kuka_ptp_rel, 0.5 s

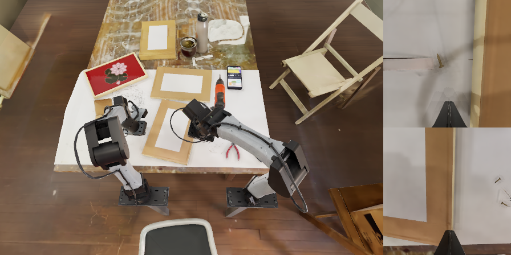R joints 47 84 68 -55 4 58, 229 -1 149, 28 20 -94, -17 -95 -25, 0. L joints 16 99 55 -43 16 26, 295 266 25, 14 -25 -96, -20 -95 22, 0. Camera -148 2 933, 46 3 -89, 2 -100 -2

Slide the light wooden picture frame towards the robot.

R: PTP_REL {A1 -2.02, A2 9.08, A3 -14.80, A4 23.85, A5 -0.70, A6 -2.00}
L: PTP_REL {A1 -0.05, A2 0.53, A3 -0.77, A4 1.38, A5 -0.13, A6 -0.02}
L: GRIP(0.2)
